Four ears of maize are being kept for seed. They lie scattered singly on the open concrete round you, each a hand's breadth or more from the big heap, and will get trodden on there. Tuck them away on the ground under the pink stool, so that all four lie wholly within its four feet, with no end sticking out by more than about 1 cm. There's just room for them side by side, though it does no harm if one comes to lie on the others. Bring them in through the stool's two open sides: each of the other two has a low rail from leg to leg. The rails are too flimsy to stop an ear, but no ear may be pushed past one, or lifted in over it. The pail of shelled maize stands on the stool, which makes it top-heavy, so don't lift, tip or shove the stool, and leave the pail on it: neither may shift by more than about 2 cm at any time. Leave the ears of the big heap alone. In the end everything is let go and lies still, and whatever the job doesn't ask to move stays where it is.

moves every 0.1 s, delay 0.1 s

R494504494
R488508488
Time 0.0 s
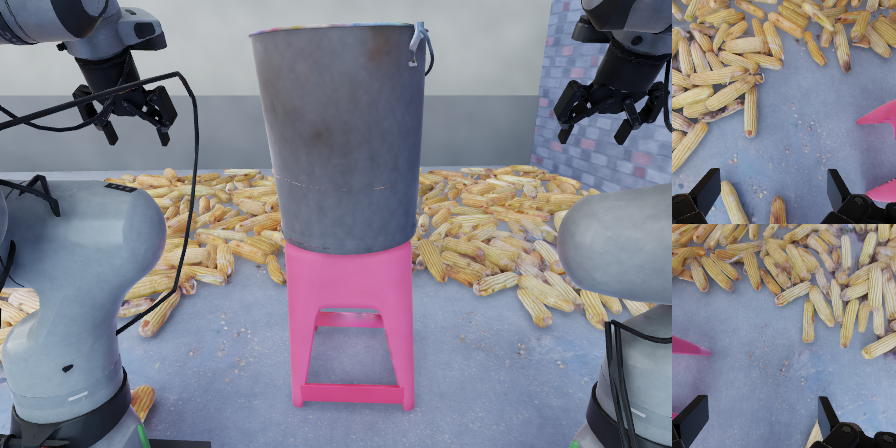C519 R605531438501587550600501497088e583488287 L415534446502588547600501494088e423487295

R471509477
R455508466
R437503455500503500500
R427498447499504500500
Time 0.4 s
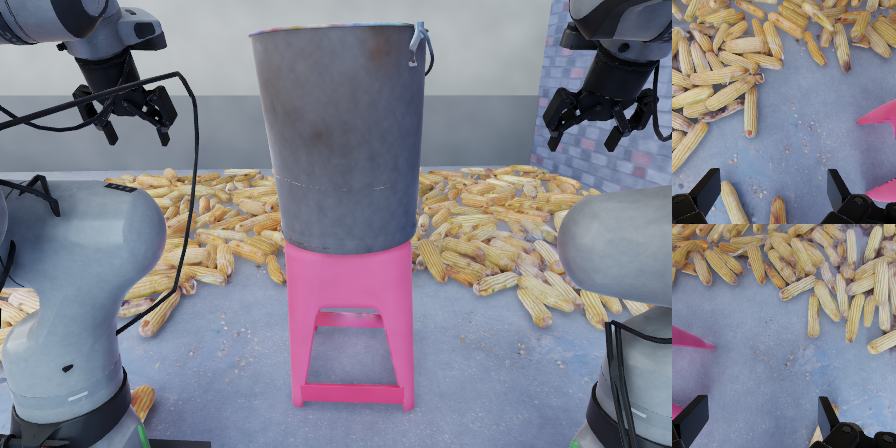C519 R597533434501587548600500498088e583493284 L415534446502588547600501494088e423487295

R423496443499505500500
R423496443499506500500
R425501443499506500500
R426505443499506500500
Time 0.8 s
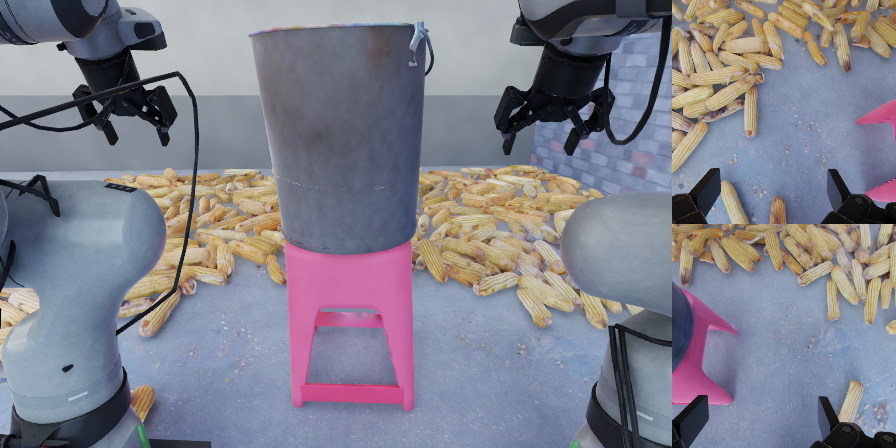C519 R574533420503588547600500494088e586508275 L415534446502588547600501494088e423487295

R429511441500505500500
R431516440500504500500e537533494
R436525440502503500500e546532498
R439532439503502500500
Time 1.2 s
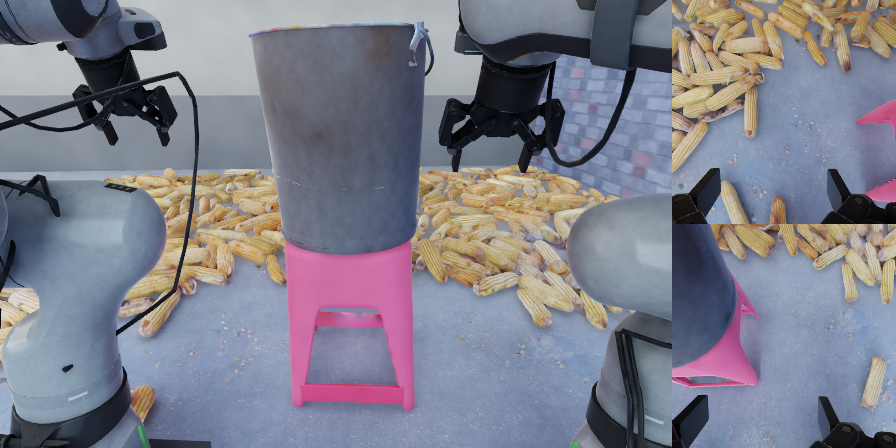C519 R551537406505588547600499490088e593519272 L415534446502588547600501494088e423487295

R444541438504501501500
R450548440505501500500e556522511
R459555444507501500500e559517517
R465561446508499500500
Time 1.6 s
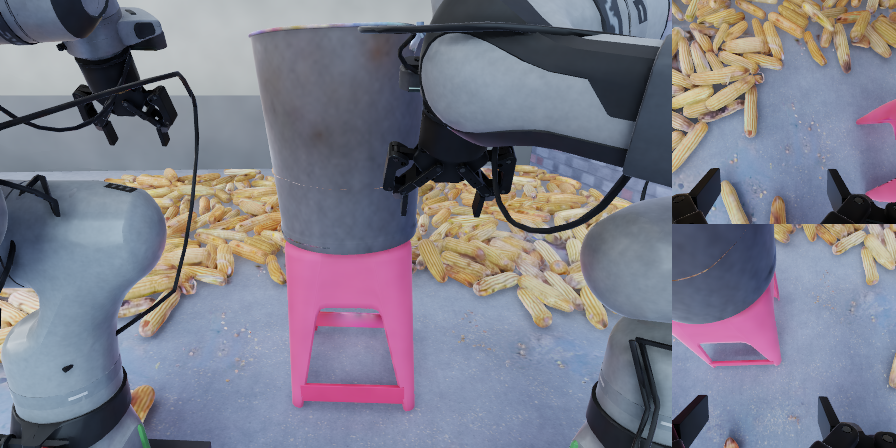C519 R532548388505586550600499491088e608526273 L415534446502588547600501494088e423487295

R468566448509497501500
R470569451509497501500e545494524
R474571454510496501500e535486522
R476574454509496500500
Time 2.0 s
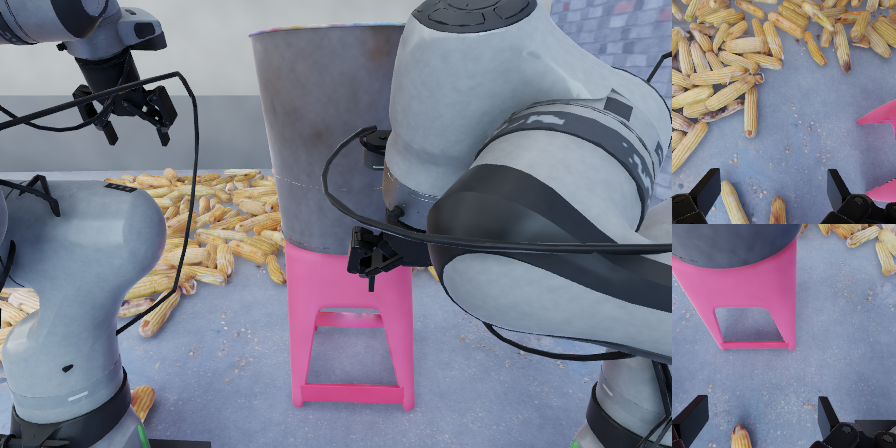C519 R521567373503581559600500495088e624530278 L415534446502588547600501494088e423487295

R479579452508495500500
R481580451509494500500
R483580450509494500500
R485580450510493501500e493506494
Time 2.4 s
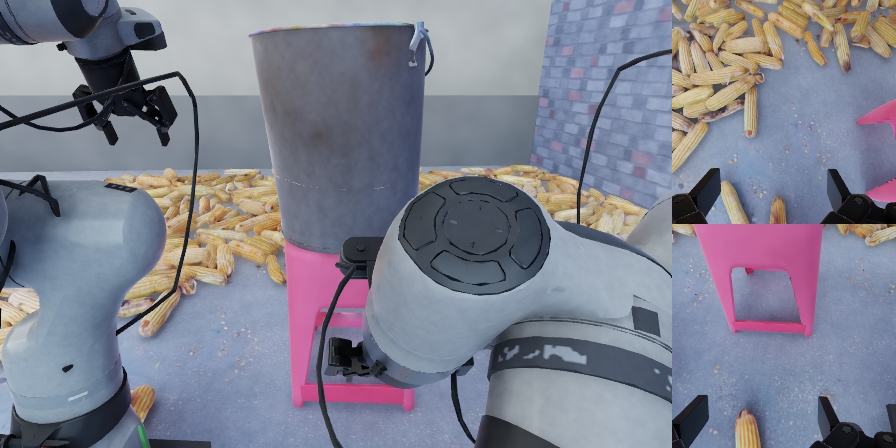C519 R515589359499574567600500502088e631529282 L415534446502588547600501494088e423487295

R487580450510492501500e491513492
R488581451510492501500
R490578454509492501500
R490575458509493502500
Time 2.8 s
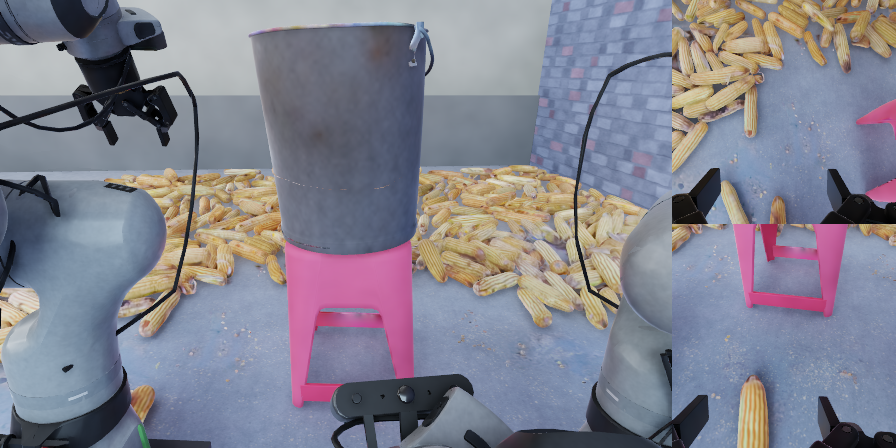C519 R512612345491566575599500513088e632532282 L415534446502588547600501494088e423487295

R489564465508494502500e483529487
R488555472507494503500e483528488
R487540481506496503500
R488529488506497502500
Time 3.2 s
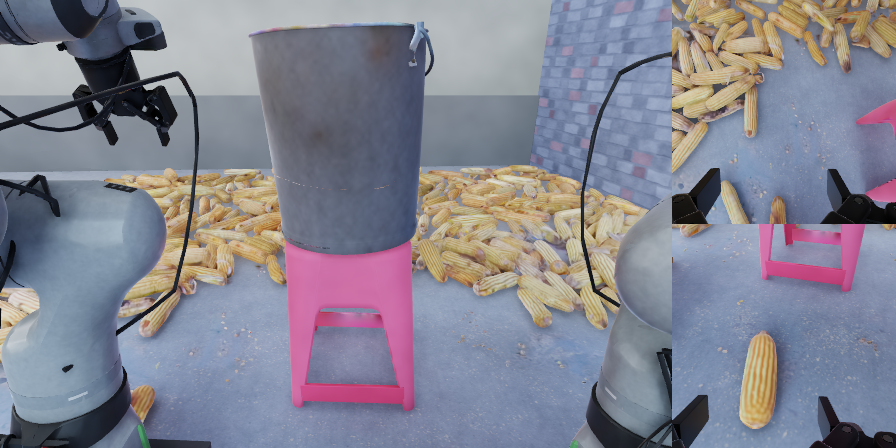C519 R511631333483561577598499521088e631538281 L415534446502588547600501494088e423487295

R489516494505499502500
R490509499504500501500e488508492
R491504502503500501500e489504493
R492503503
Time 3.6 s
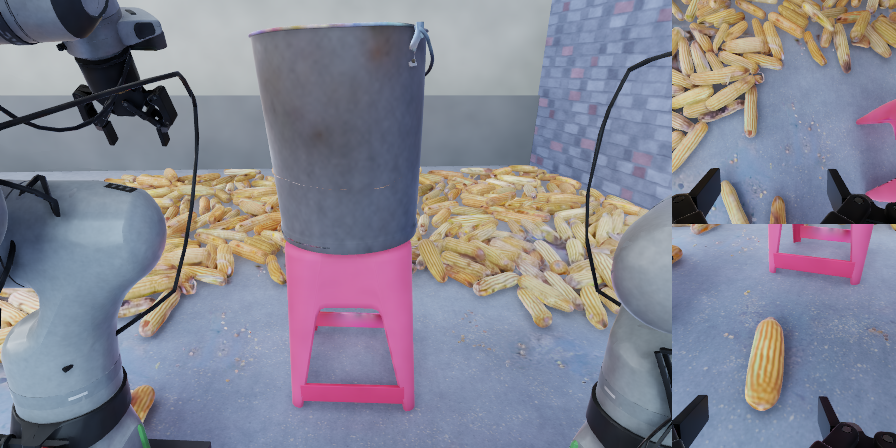C519 R510636330481559579597499524088e630541280 L415534446502588547600501494088e423487295

R493503503
R495504502
R496504501
R497503501
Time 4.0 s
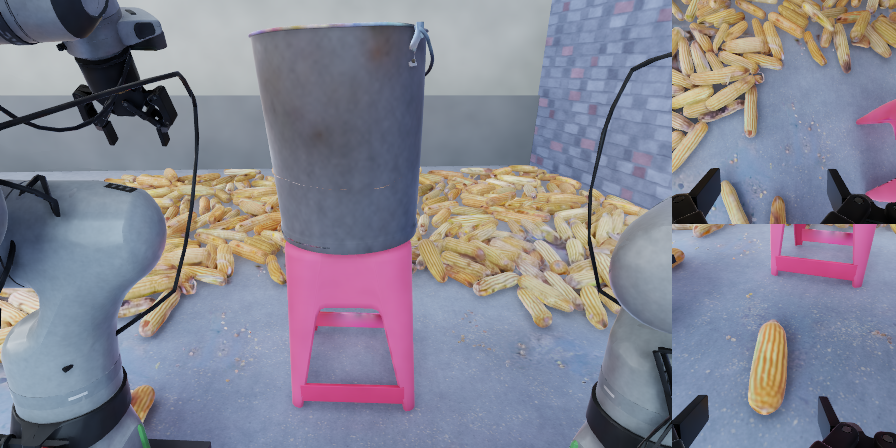C519 R509636331481558579597499524088e628541279 L415534446502588547600501494088e423487295

R498501500
hold
hold
hold
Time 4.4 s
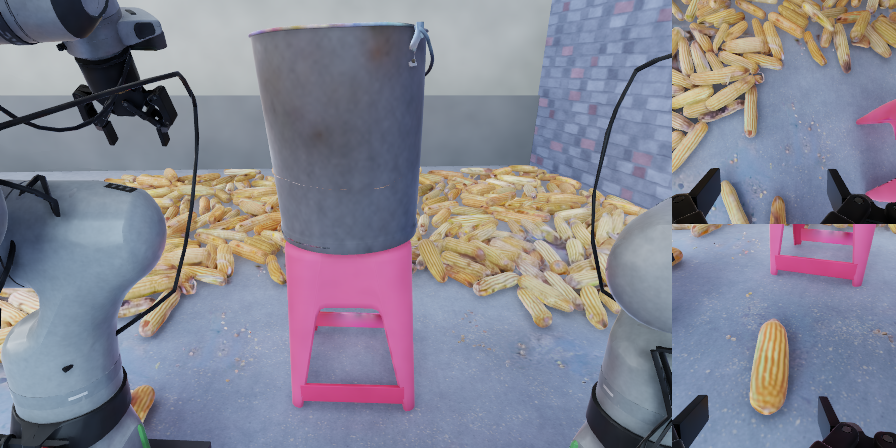C519 R509637331481558580597499523088e626541278 L415534446502588547600501494088e423487295

hold
R499506503
R497512505
R495523511
R493532517500501501500e477511488
R492533518e473510486
R492530517
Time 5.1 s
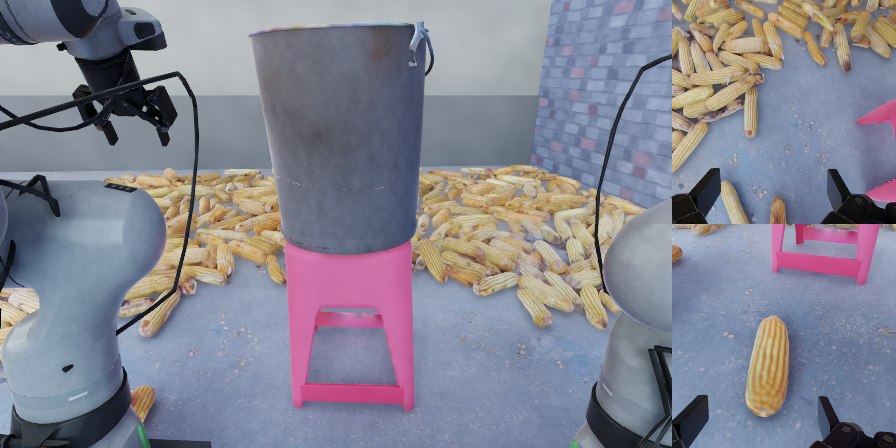C519 R508642334480556580597499524088e624543277 L415534446502588547600501494088e423487295

R493523514
R494518510
R496512505498501500488e485498493
R498508502498501500488e488495494
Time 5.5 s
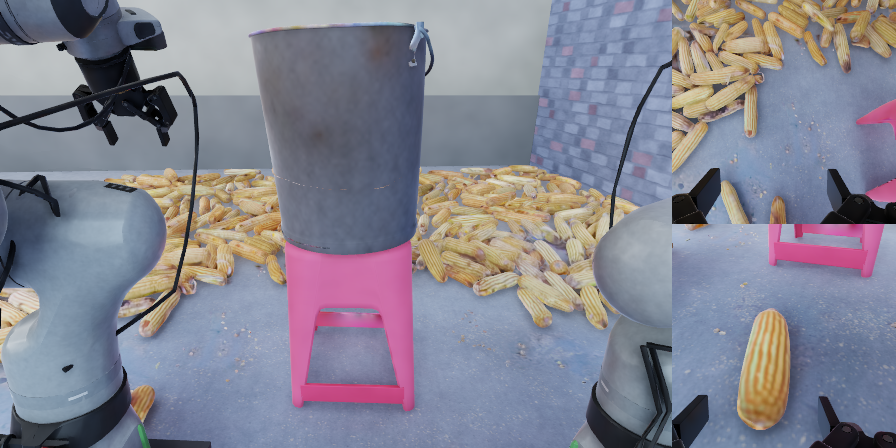C519 R507648339481556581597499523088e618545274 L415534446502588547600501494088e423487295

R499505500498501500483
R500502498498501500492
R501501497498500500486
R502501497498500499493e492487496
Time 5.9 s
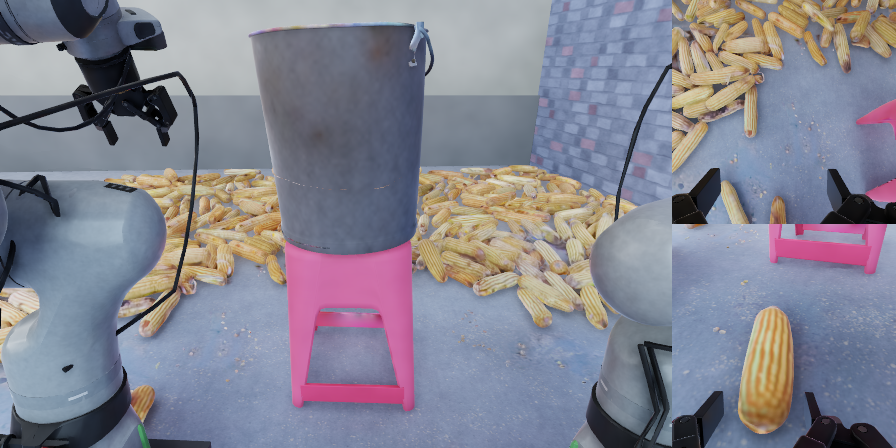C519 R506650339481556581597500523068e616545274 L415534446502588547600501494088e423487295

R503501498498501499460e491485496
R504500499499501499460
R503500500499501499460
R502499501499501499460
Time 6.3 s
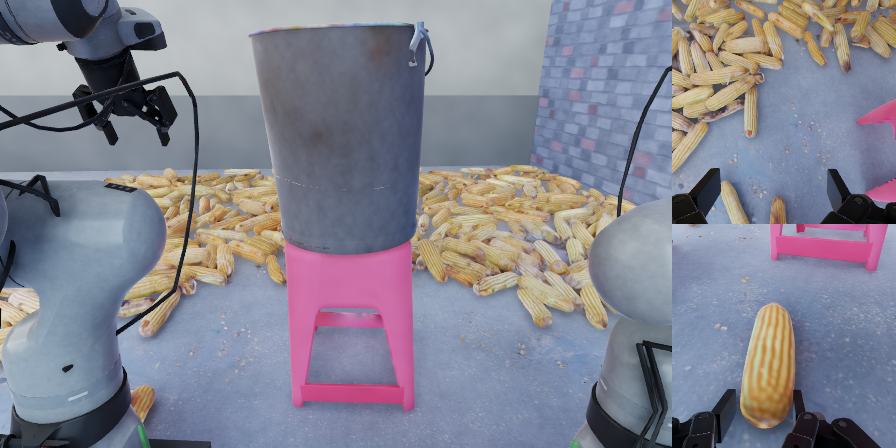C519 R506650339481557580597500523046e614543273 L415534446502588547600501494088e423487295

R501499502500500500460e496493498
R502499502500500500460
R502499502500500500460
R501499502
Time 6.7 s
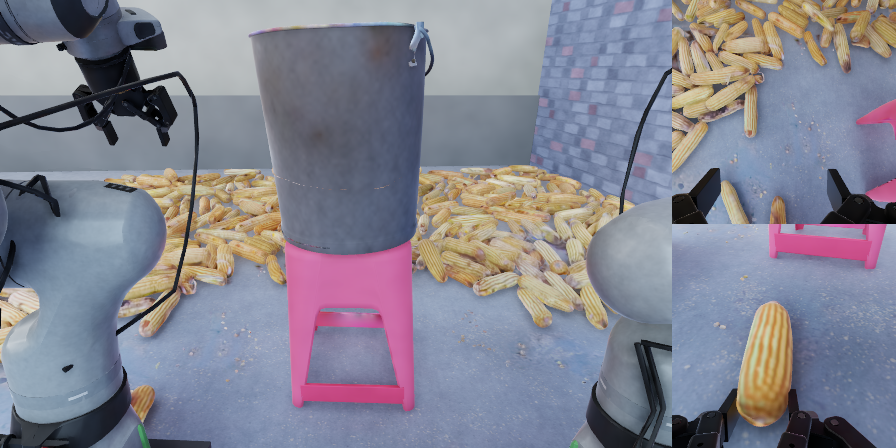C519 R506650338482558580597500523042e612541272 L415534446502588547600501494088e423487295

R501499502
hold
R499499501
R498499501
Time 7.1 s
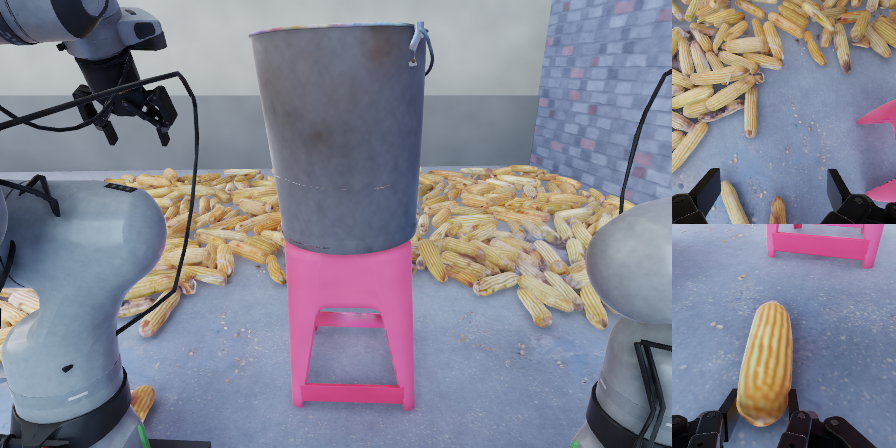C519 R506650339482558580597500522042e612540272 L415534446502588547600501494088e423487295

R498499500
R498499500
R498499500
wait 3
R499491500
R499483500
R499471500
R501461500
R505443502496501498490
R510430505494502496490
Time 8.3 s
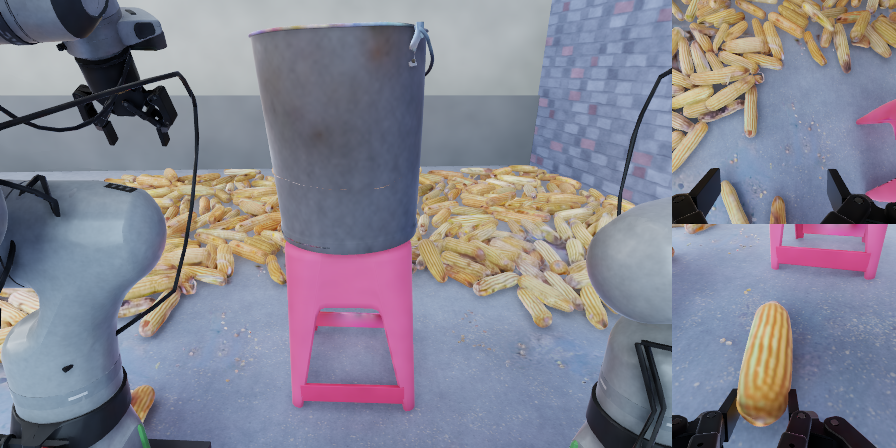C519 R504643340481557580597502522042e613536273 L415534446502588547600501494088e423487295

R514418509490504494490
R519413512488505493490
R523413514485505491490
R525417515484504491490
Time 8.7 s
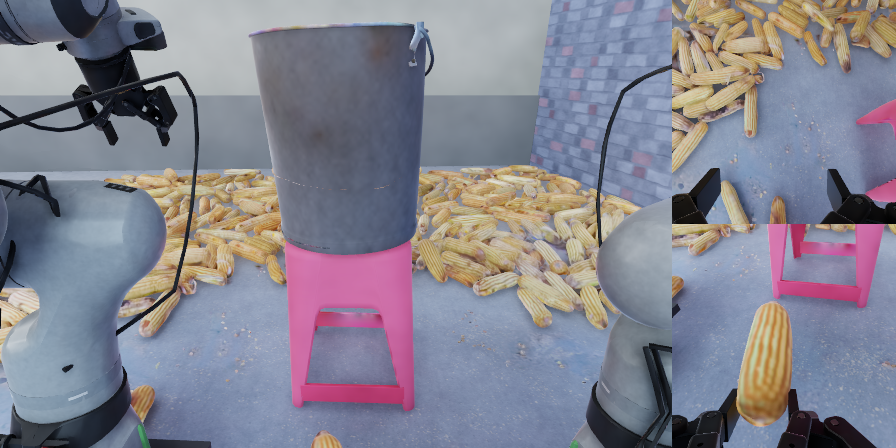C519 R502619343483562576598505519042e618522277 L415534446502588547600501494088e423487295

R527422515483503491490
R526426515483502491490
R526427515483500492490
R524425515483499493490
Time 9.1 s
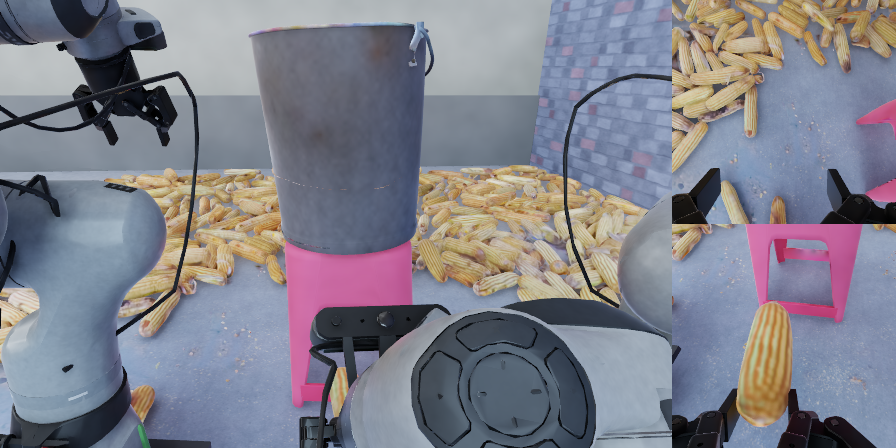C519 R507593349490574567599503512042e626506287 L415534446502588547600501494088e423487295

R525423518483497494490
R526420521483496495490
R531422527484493495490e532525513
R536424530484491496490e527528507
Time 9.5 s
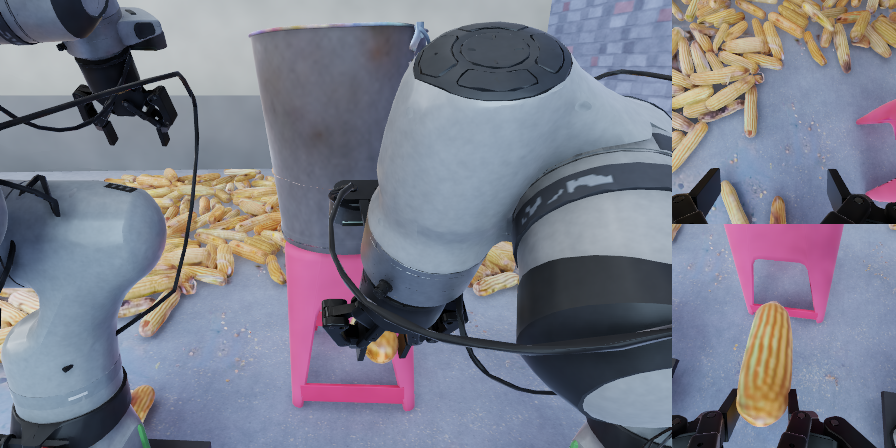C519 R513571357494585552600500510042e634500296 L415534446502588547600501494088e423487295

R542432535485487496490
R546439538486485497490
R551450543487481497490
R554459547488478497490
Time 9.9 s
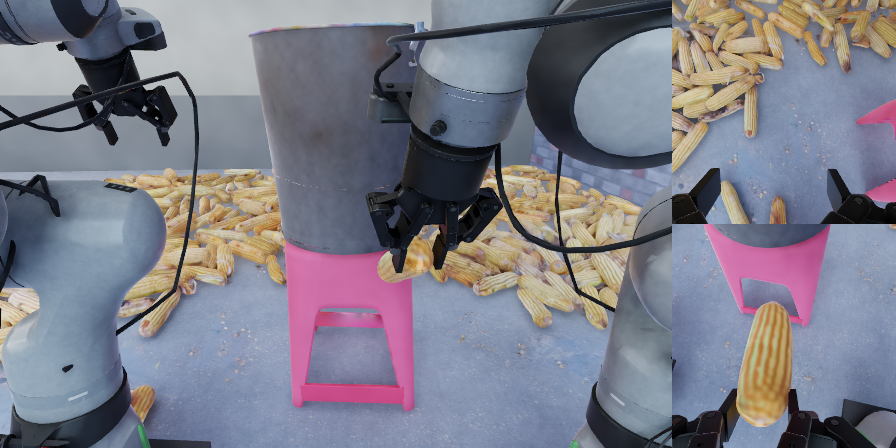C519 R525551370494592539598499518042e640504299 L415534446502588547600501494088e423487295

R557471551489474496490
R558480554490472496490
R558491556492469497490
R557499557493467498490
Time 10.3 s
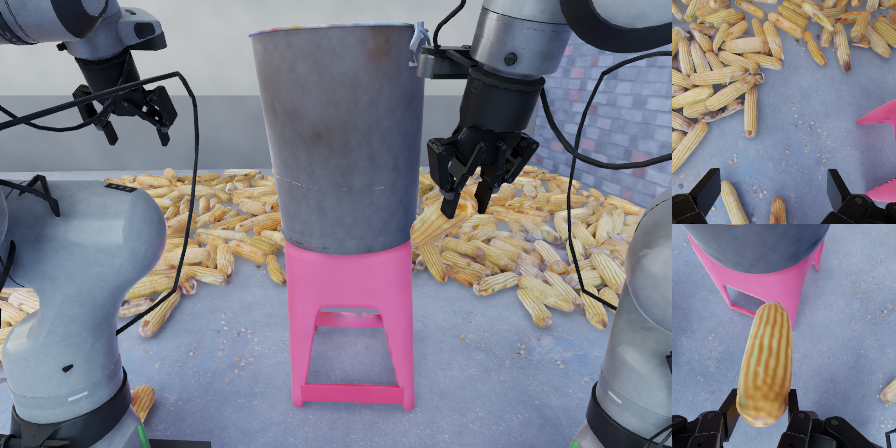C519 R542542388490595528593499537042e643507301 L415534446502588547600501494088e423487295

R555510555495466499490
R552517554497465499490
R547527553498464501490
R542534555500464502490e505490514
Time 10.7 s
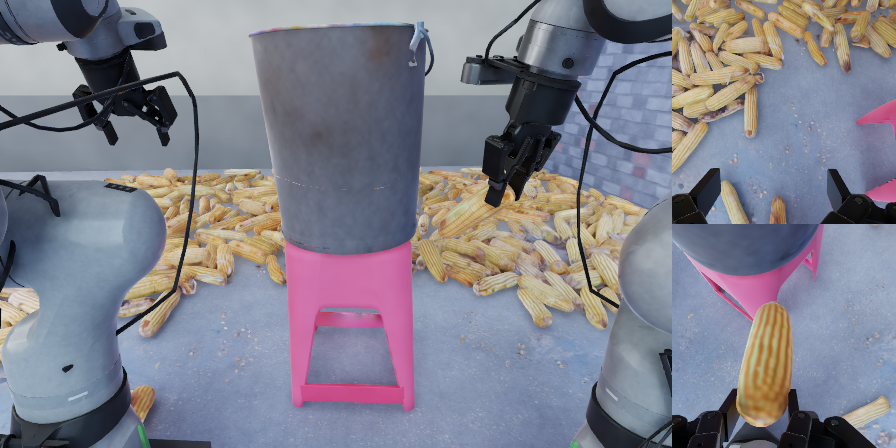C519 R561546407486597521579498562042e645507303 L415534446502588547600501494088e423487295

R538543554500464504490e505486518
R536549553501465504490
R531557548501467506490
R527561545502469507490
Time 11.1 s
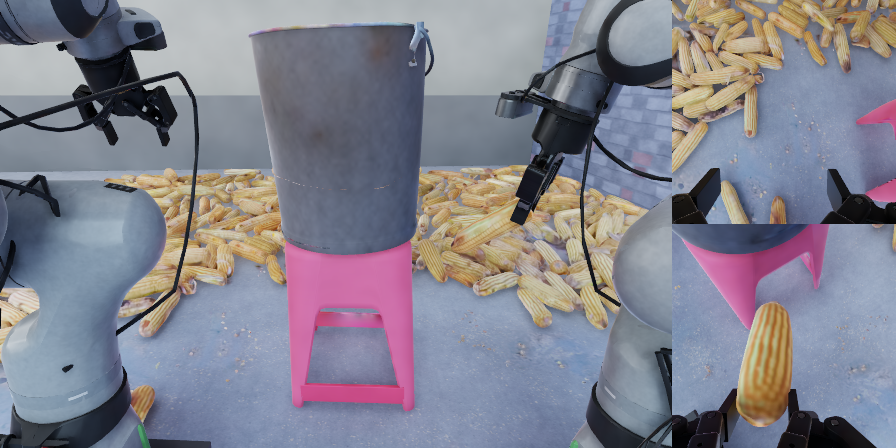C519 R576559423478596517556498583042e648506307 L415534446502588547600501494088e423487295

R520565540502472510490
R514568537503475512490
R505572532503478514490
R498575529504480516490
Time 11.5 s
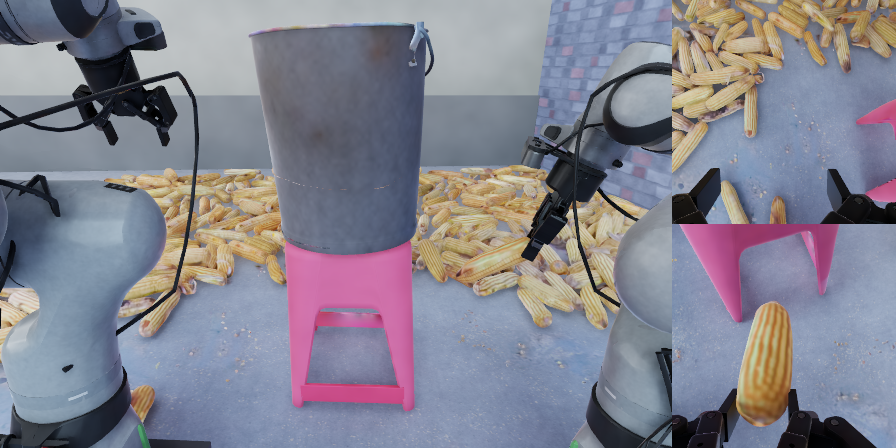C519 R585580434466593514537499593042e651504314 L415534446502588547600501494088e423487295

R491578524504483518490
R487581520504485520490
R482583516504488522490
R477584514505490524490
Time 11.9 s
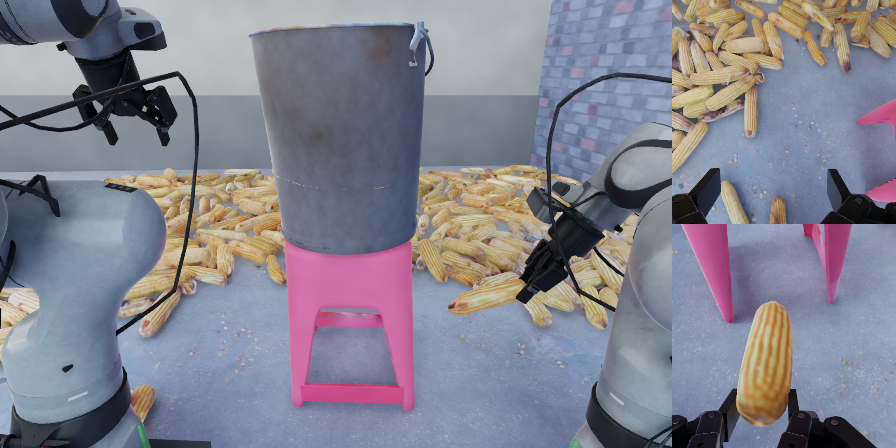C519 R587604440450586513525500597042e659509326 L415534446502588547600501494088e423487295

R472580512505492526490
R466574512506493527490
R464561512506495526490
R463551513506496524490
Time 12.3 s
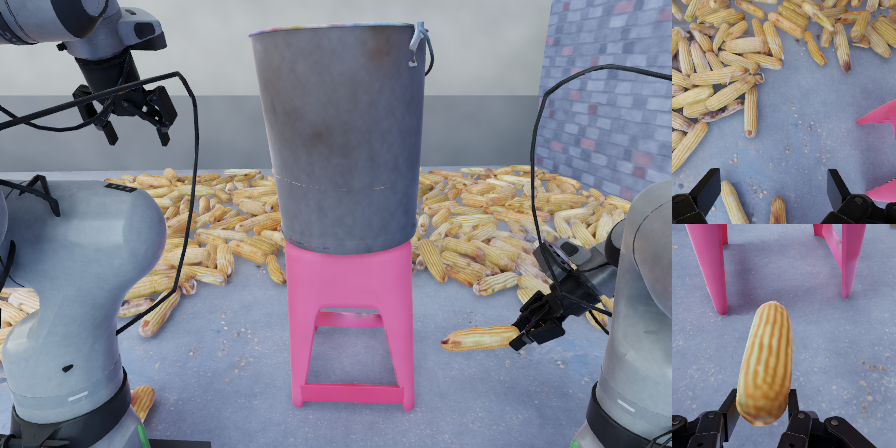C519 R586629440435575513521502598042e666525334 L415534446502588547600501494088e423487295

R465537513506497521490e504572513
R468527513506498517490e502555515
R473514512504497513490
R477505510503497509490
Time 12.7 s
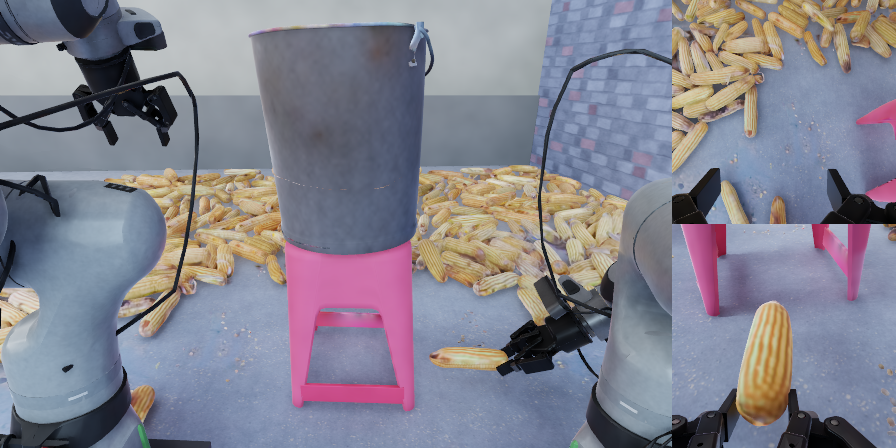C519 R582642441424563516521501598042e668542335 L415534446502588547600501494088e423487295

R480499509503496507490
R481497507502496506490
R482497506502497505490
R481497505502497505490
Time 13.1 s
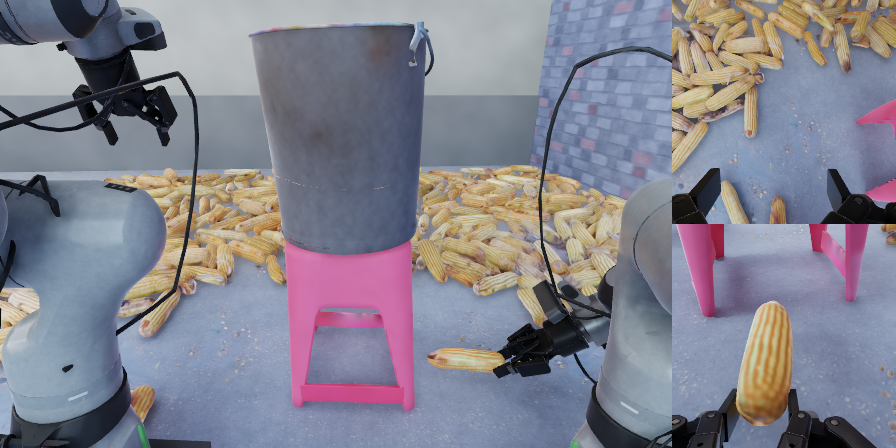C519 R581644442422561516521501598042e668545336 L415534446502588547600501494088e423487295

R483497505502497504490
R488499504502498503490
R494500503
hold
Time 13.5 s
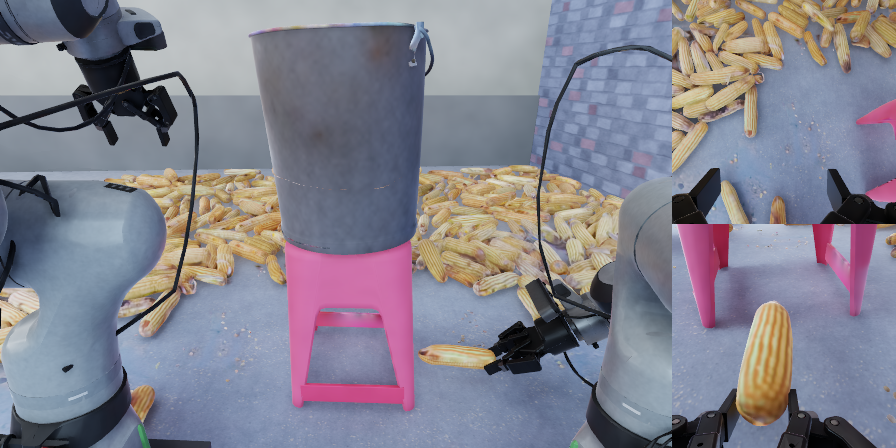C519 R576643443420558515518500598042e668547339 L415534446502588547600501494088e423487295

R502501499
R503500498
R502499498
R502498498
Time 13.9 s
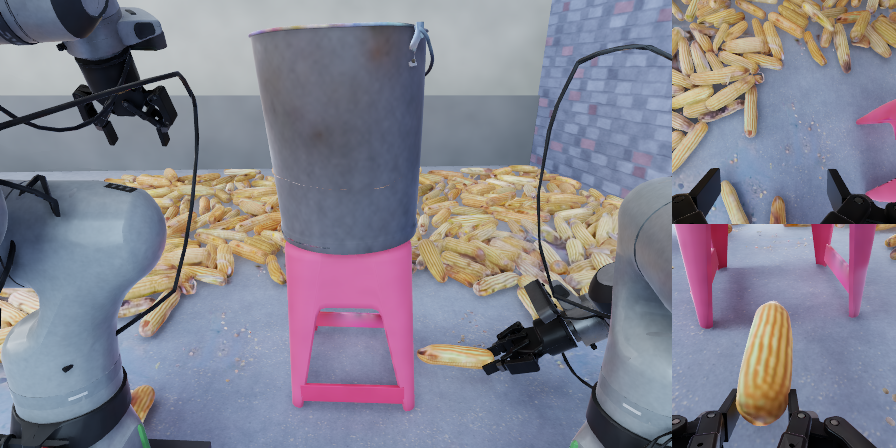C519 R576643444420557515518500598042e668548339 L415534446502588547600501494088e423487295

R502498498
R502498498
R501498498
R500498498
R499498498
R499498498
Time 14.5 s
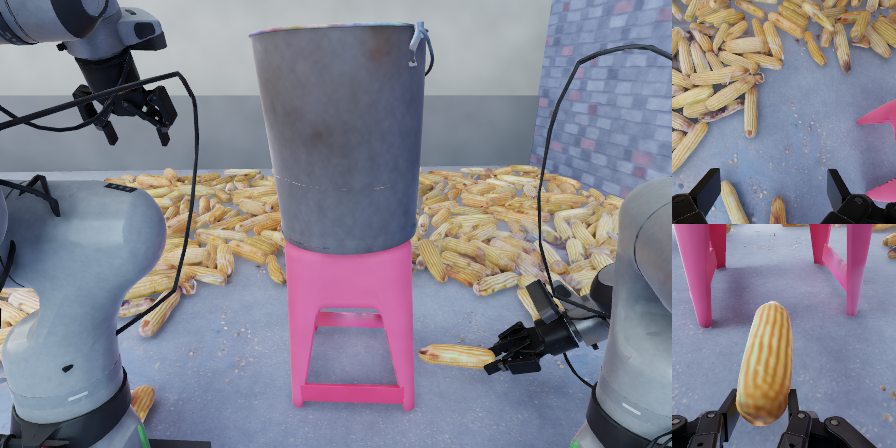C519 R577643444420557516519500598042e668548339 L415534446502588547600501494088e423487295

R499499498
R500499498
hold
hold
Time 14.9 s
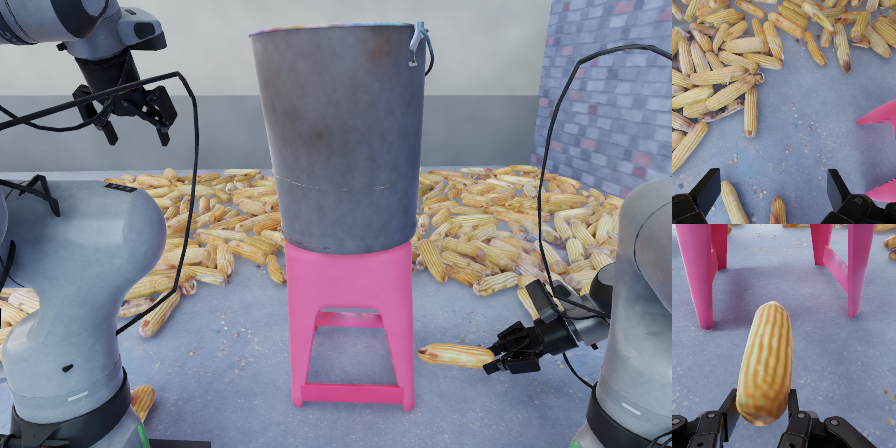C519 R576643443419557516519500598042e668548338 L415534446502588547600501494088e423487295

hold
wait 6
R493501502500500502490
R486501503500499503490
R470503505500499504490e501509524
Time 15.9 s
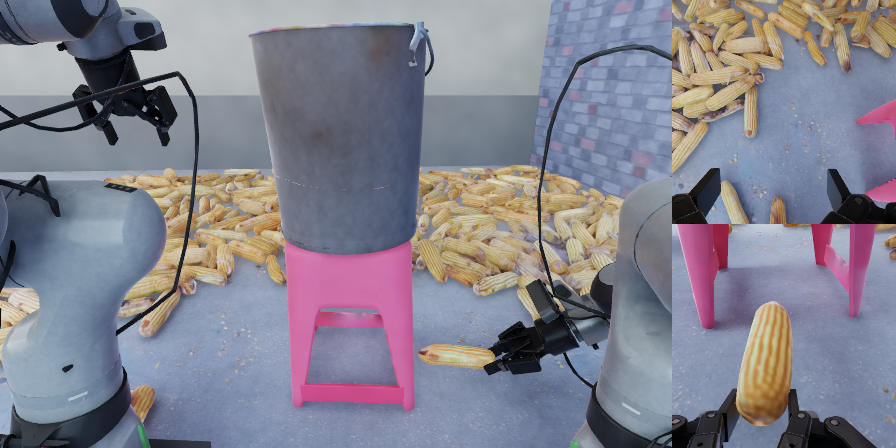C519 R576643443420557515519500598042e668547339 L415534446502588547600501494088e423487295

R455505508500499506490e500513537
R443507511500500506490
R438509513500500505490
R437509513499500504490
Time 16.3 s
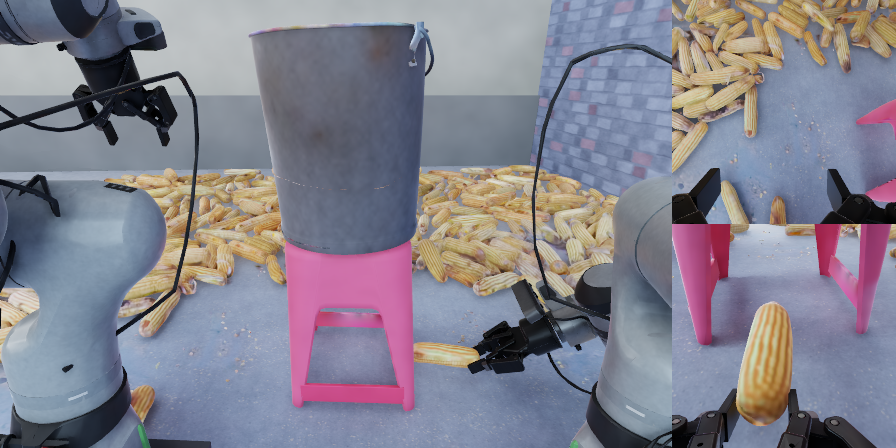C519 R566643444418555515517499599042e668549346 L415534446502588547600501494088e423487295

R439510513498501504490e491514565
R441511513498502502490e487511568
R443513514498502501490
R446513513497502501490
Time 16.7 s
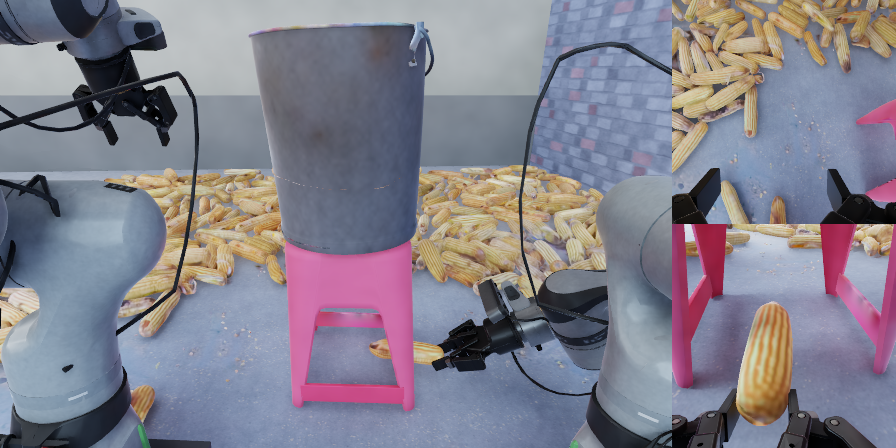C519 R549643447416551515516498599042e667551362 L415534446502588547600501494088e423487295

R449513513497502500490
R458513513498502500490e477507557
R466513512498502500490
R473514510498502500490
